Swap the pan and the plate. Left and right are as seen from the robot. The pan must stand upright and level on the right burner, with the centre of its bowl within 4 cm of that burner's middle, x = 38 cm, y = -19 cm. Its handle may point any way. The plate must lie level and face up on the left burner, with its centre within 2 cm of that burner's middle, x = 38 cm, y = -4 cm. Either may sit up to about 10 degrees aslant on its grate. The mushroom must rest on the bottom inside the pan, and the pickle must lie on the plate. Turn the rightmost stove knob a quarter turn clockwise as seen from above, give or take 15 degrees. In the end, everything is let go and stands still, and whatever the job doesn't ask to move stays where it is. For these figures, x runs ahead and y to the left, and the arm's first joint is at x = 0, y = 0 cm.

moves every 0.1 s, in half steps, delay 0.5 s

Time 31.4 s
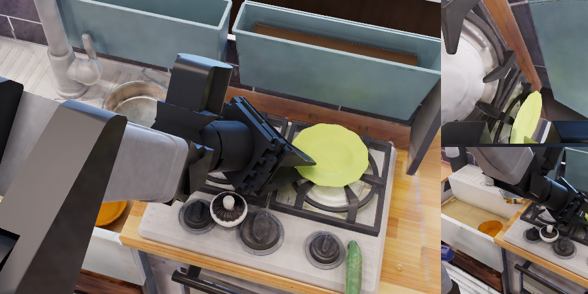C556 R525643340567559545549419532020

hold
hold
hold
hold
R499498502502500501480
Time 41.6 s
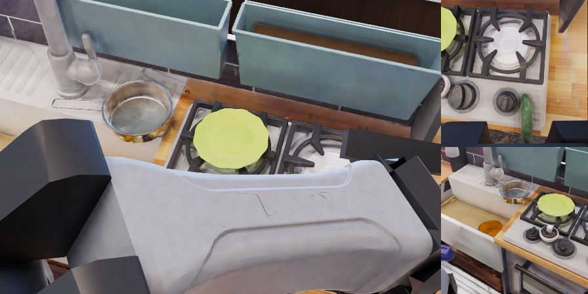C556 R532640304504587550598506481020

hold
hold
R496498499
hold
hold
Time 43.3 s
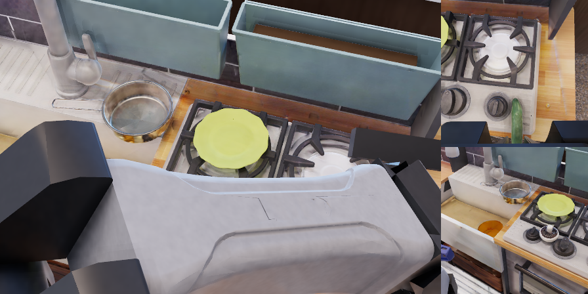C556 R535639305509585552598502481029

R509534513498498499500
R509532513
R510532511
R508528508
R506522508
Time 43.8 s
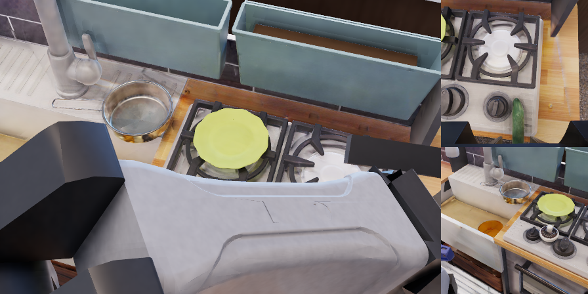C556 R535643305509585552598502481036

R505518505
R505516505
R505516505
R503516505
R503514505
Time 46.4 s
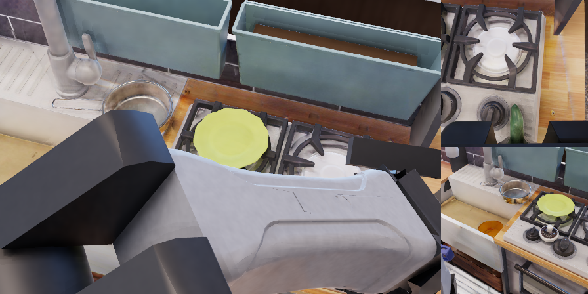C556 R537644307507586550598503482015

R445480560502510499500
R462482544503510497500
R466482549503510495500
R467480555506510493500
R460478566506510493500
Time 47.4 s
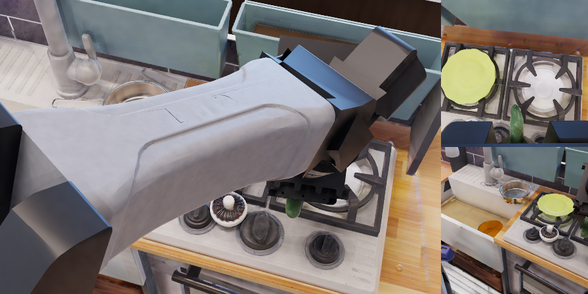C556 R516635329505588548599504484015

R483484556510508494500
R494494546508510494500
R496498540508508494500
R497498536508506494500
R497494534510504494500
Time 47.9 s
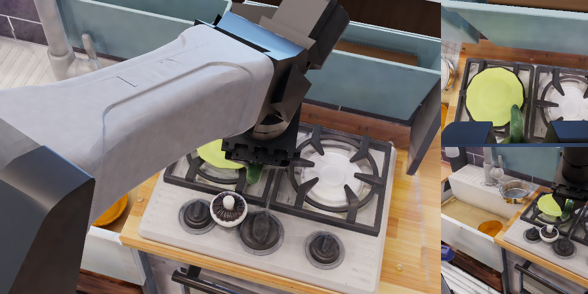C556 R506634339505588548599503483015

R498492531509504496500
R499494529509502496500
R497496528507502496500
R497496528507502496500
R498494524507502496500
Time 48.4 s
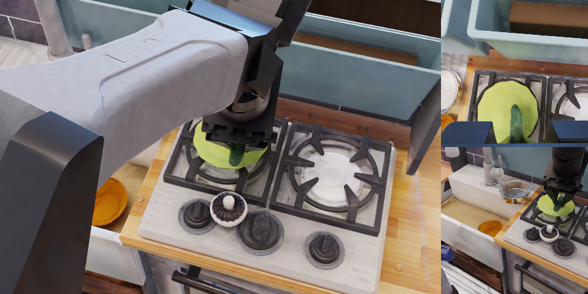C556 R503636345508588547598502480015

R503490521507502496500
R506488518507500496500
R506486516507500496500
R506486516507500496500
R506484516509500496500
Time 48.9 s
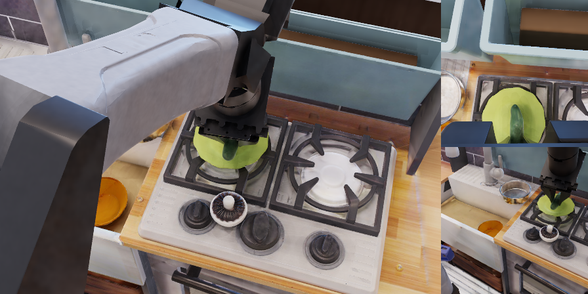C556 R501638347509588547598502479015

R506484516509500496500
R505486514507500498500
R503488511507500498500
R500488506
R501492504
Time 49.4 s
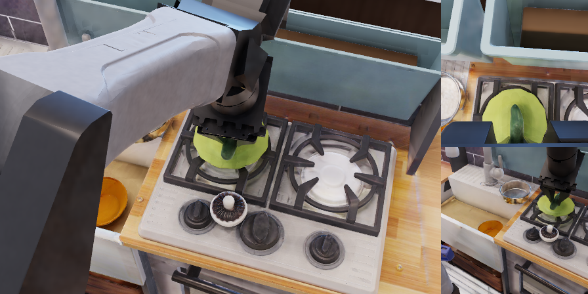C556 R501638348509588547598501479015

R499492502
R498494499
R499494498
R499494498
R499496498
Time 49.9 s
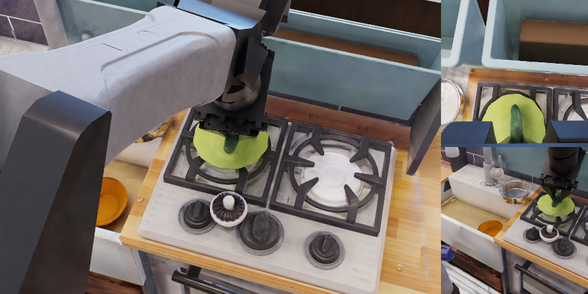C556 R502637349510586550598501478015

hold
R499504498
R499504498
R499504498
R499504498
R499504498
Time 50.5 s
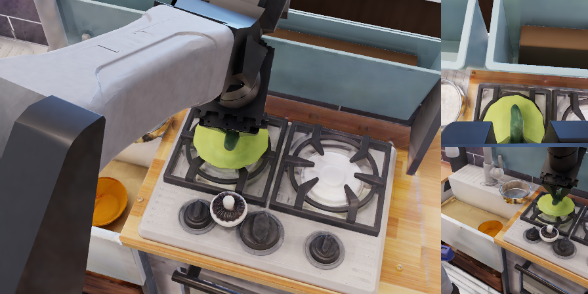C556 R502636350511585551598500478015

R499504498
R499504498
R499504498
R499504498
R498512499
R498520501
R496524501
R496528501
R497530503
R498530506
R500532506
R501528504
R502524501
R502520499
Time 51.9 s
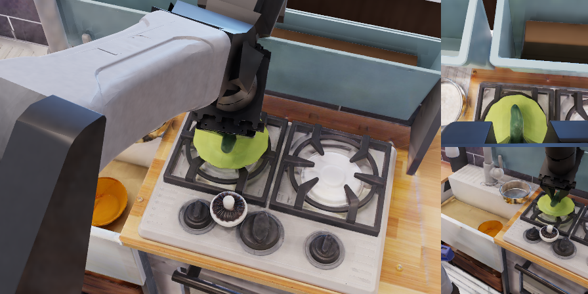C556 R501638350511585551598501479015

R502518499
R501518498
R501518498
R501516496
R501512498
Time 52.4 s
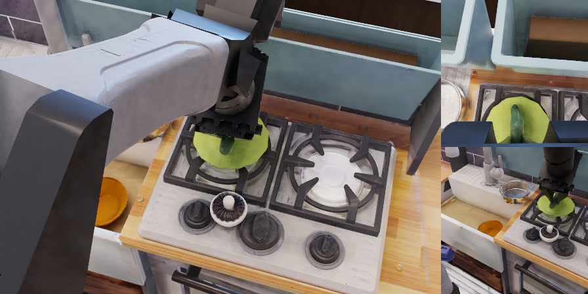C556 R501639351511585552598501479015

R501504498
hold
hold
hold
R500498500500500500514
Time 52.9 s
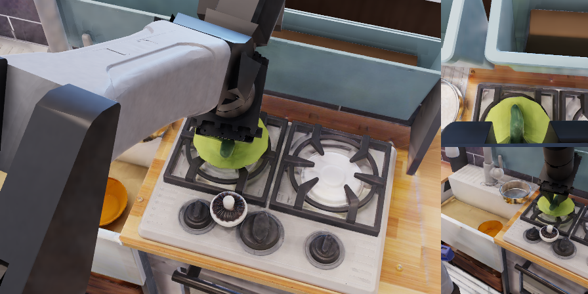C556 R501642350510586550598501479015

R500498500500500500513
R500498500500500500509
hold
hold
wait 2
R503488505
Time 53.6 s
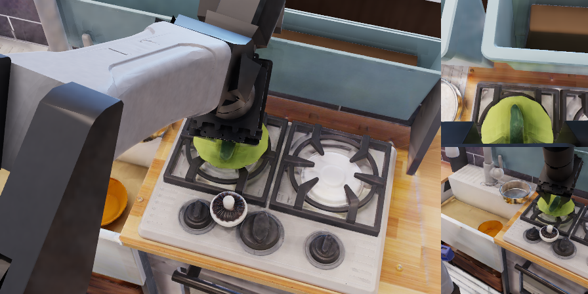C556 R501642350510586550598501479027

R504478507
R498448499504510501500
R494422490506518500500
R474428489511530499500
R458436495515538498500
R442464510517544498500
R433494509516550500500
R434510514516556500500
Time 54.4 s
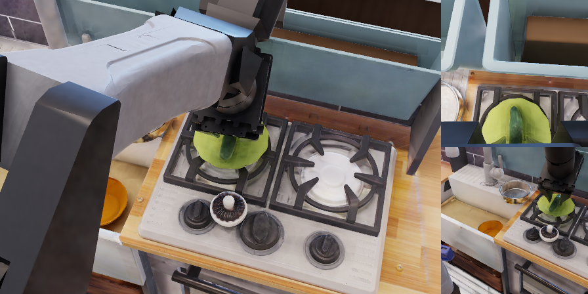C556 R501638350512586550597501475027

R439504519521560497500
R450494526528562495500
R460490527530562495500
R480490520526550496500
R496504515517538498500
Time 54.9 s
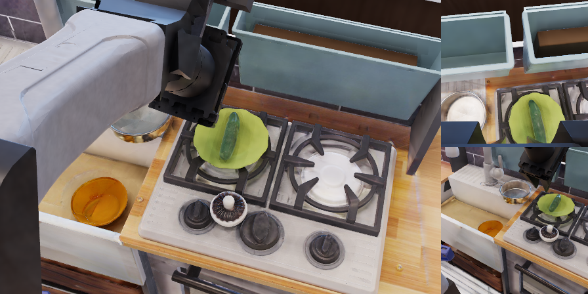C556 R488633351525582552590501456027

R505520512511526499500
R504532507507518498500
R501534504502512499500
R497526505502508499500
R497518512504506499500
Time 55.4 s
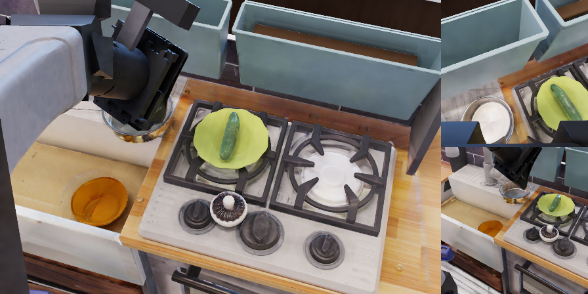C556 R476633356541574553575506434027

R497516510504506499500
R498520508504504499500
R497522505
R497516503
R499510504
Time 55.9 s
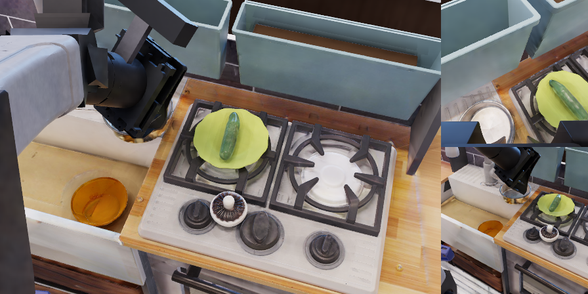C556 R477638357546573551569506428027

R499504504
R499504502
R500506500
R500506500
R501506498
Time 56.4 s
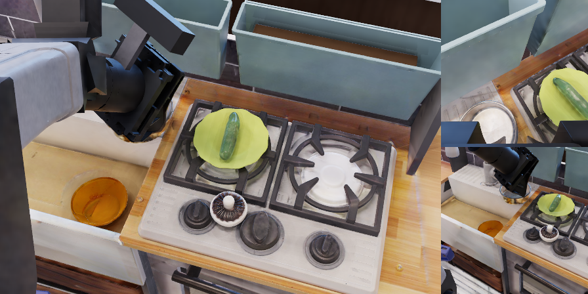C556 R476641358547572551568507427027

R499506498
hold
hold
hold
hold
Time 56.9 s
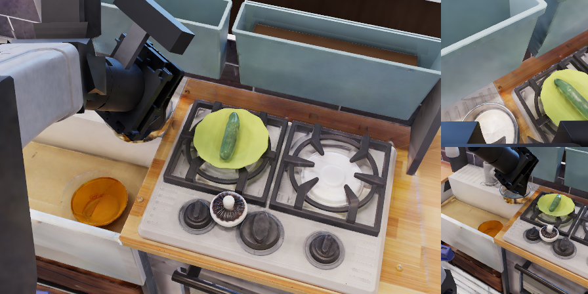C556 R476641358547572552568508427027

hold
R503512503500502500495
R507522506500502500495
R509528506
R509524504
R508516508
R508510510
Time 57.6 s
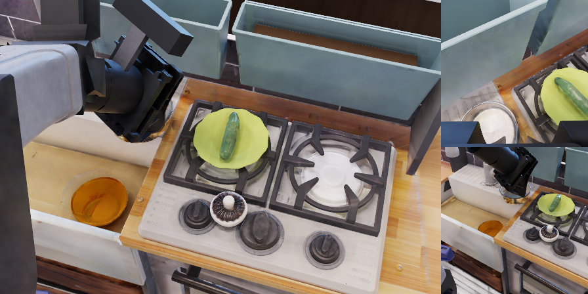C556 R476641358547572552568508427026

R510512511
R510514509
R511512507
R509506504
R508500502
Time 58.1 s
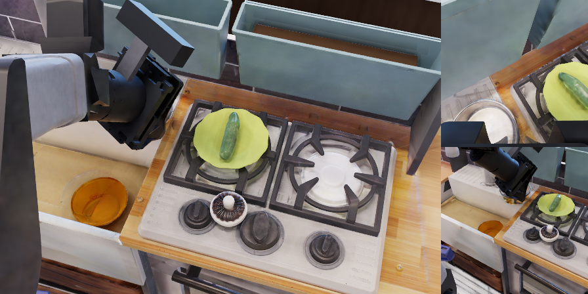C556 R476647359547572551568507427022

R508498502
R508500502
R506500500
R504500499
hold
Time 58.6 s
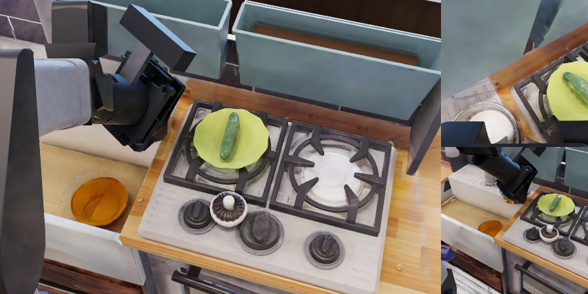C556 R477649360547572551568508427022

hold
hold
R500500500498498501478
R500500500498500501478
R500498500500500500491
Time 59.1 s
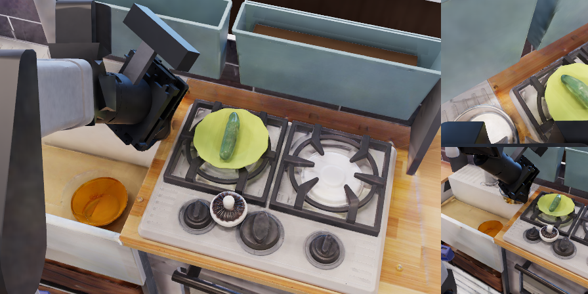C556 R478649360548571551567508426022

R500498500498500499495
R500498500498500499495
R500498500498500499495
R500490506
R499480512
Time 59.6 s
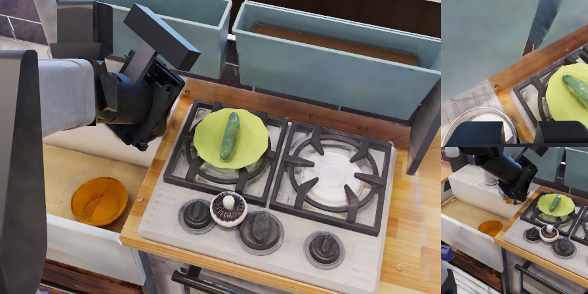C556 R477649360547572551568508427006

R500456508
R499436504
R500414494
R503392488
R527398482508500500495
R554420475506500500495
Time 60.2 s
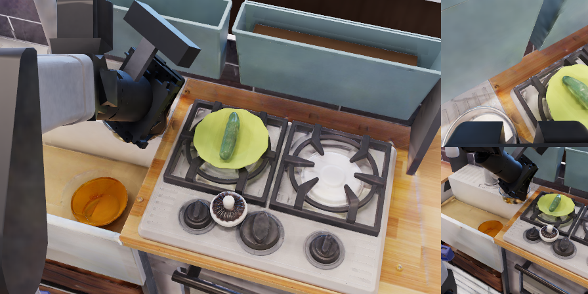C556 R477647360547573550568507427006

R566452468
R571474465
R566484468
R571486467502494501495
R547486479504494501495
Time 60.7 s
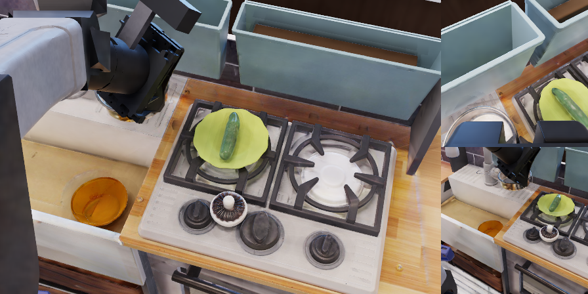C556 R481633359547572551568508427005

R547482486508492500495
R553480489511490499495
R566478484511492499495
R558476490511494497495
R555476494511492497495
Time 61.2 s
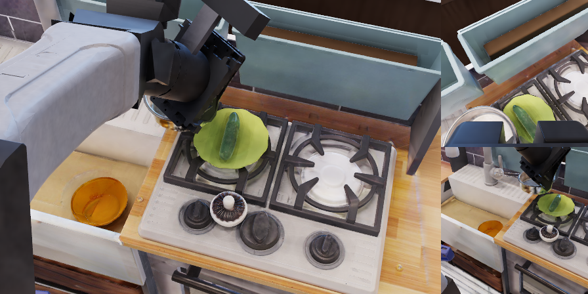C556 R498631351548575546564505424005

R557474494511490497495
R571474490511492497495
R563472496512494495495
R564470500512492493495
R567470505512490493495
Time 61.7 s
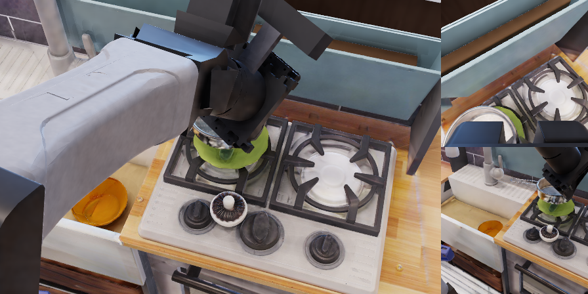C556 R510631345547576545565505424005

R581472500512492495495
R570474502512494495495
R570480502510494492495
R570486502510490492495
R577488499510492494495
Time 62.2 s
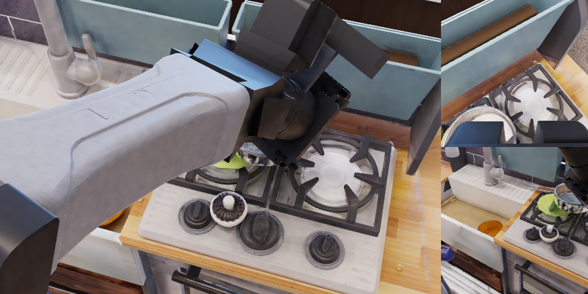C556 R521631340545576547566507425005

R571486498510494492495
R547498508508494492495
R526508519508492492495
R517518521508494492495
R514522518508494492495
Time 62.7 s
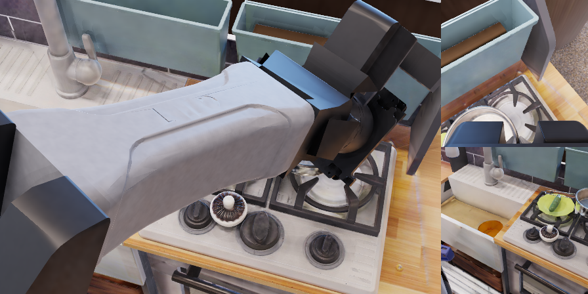C556 R535632335545576547565508425005

R509522513508496494495
R509518513507496496495
R512514511507498496495
R512512511508498494495
R510514509506500493495
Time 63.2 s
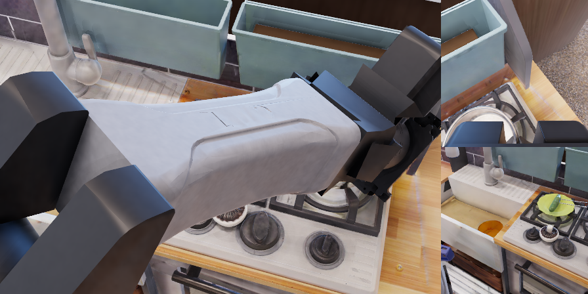C556 R541635334545575548566508426005

R511516507505500495495
R511510507505500495495
R509504506505500495495
R509498506505500495495
R507498506505500497495
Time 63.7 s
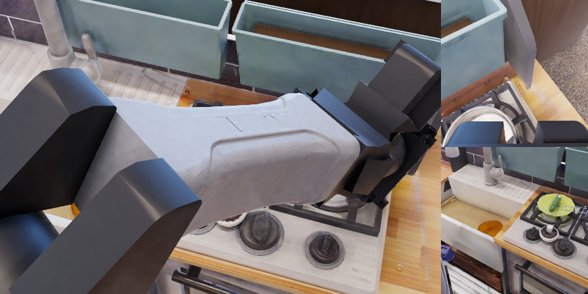C556 R542639334545574550567509427005

R507498506
R505498505
R505498505
R503500505
hold
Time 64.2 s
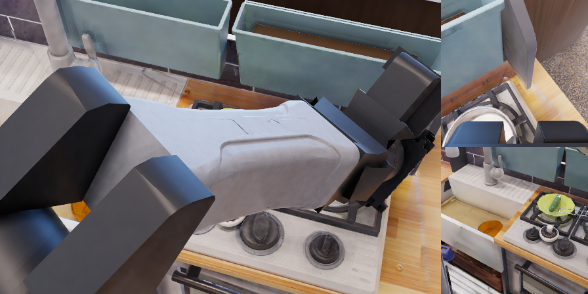C556 R542641334545574550567509427005

hold
hold
hold
hold
R499500498500500500527
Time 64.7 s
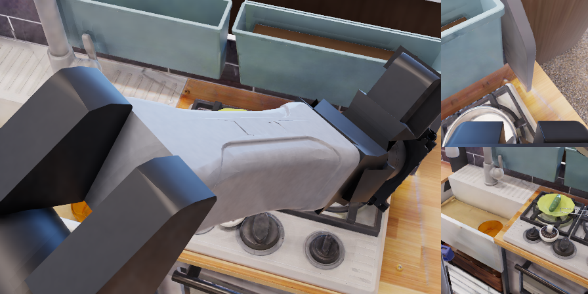C556 R543640335546573551568509427005

R499500498500500500527
R499500498500500500524
hold
hold
hold
hold
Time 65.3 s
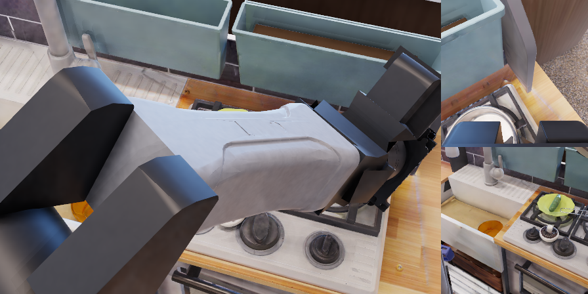C556 R543640335546572552568509427030

R503488503
R507478506
R502456501498494499500
R497434497496488499500
R468422488495476497500
R442418477493468496500
R416438472493464496500
R402464472490464499500
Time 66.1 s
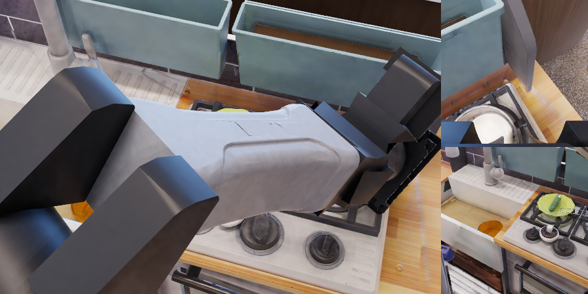C556 R543640335545573551568509427032

R398494471489468503500
R391510474486466507500
R391508474486468505500
R393500474487468501500
R425496480492476500500
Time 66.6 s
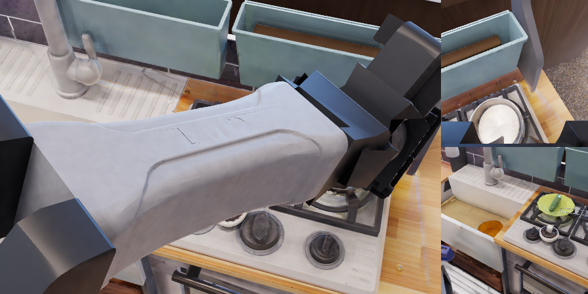C556 R536626332541571557578506437032

R427498479492476500500
R425502478492474500500
R414504473489474501500
R421500479491474502500
R442512485492482500500
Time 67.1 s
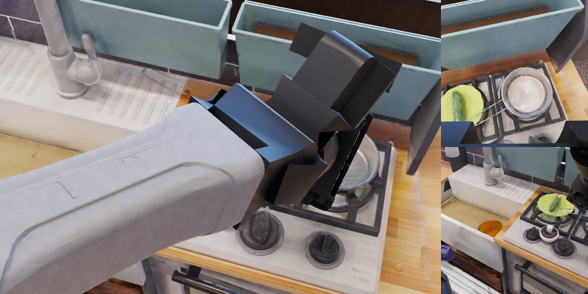C556 R517627327530575560588504452032

R460528487494486500500
R468536489491490502500
R479528494496492499500
R488512505499492496500
R492508506502494494500
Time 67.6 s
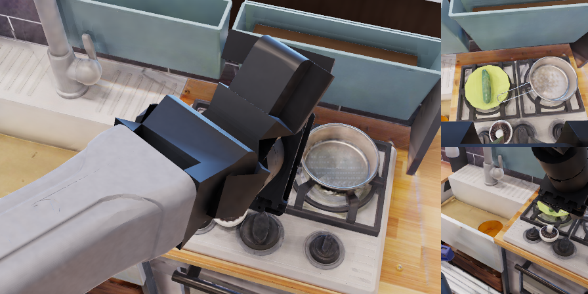C556 R506626325523576561593502464032

R494506509502494494500
R492508506502494494500
R492508506502494494500
R497504505502496494500
R498496506502498494500
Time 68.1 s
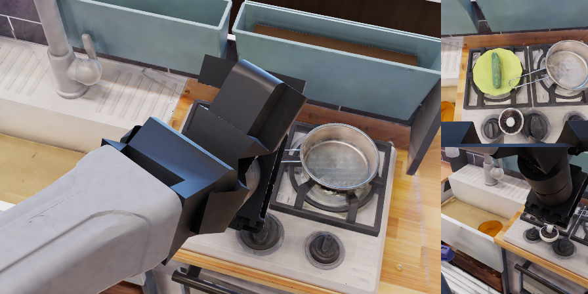C556 R501633323518579559594503467032

R502492507502498492500
R503492505502498494500
R503492505502498494500
R501492502
R501492502
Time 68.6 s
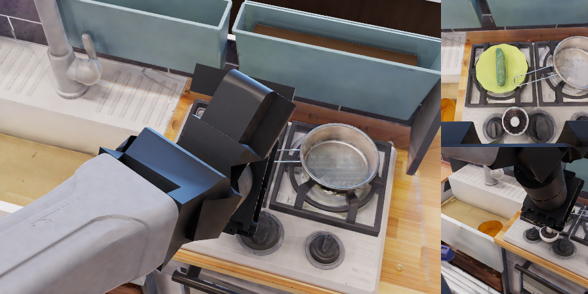C556 R499636323516579559595503469032

R501494502
hold
hold
hold
R502510507
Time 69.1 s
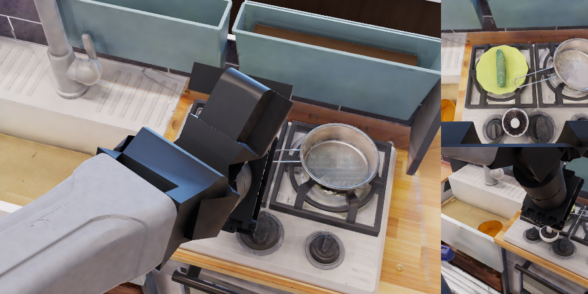C556 R499635323517579559595502470032

R503518513
R504526518
R501532513
R501530511
R502526509
